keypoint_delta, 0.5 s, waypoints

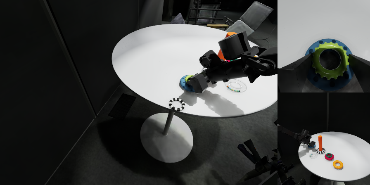R 230 367 428, -45 70 55, 78 0 63, 63. Camera 407, -1 72 69, 100 1 0

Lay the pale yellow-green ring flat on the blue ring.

R507483486491500492507500506
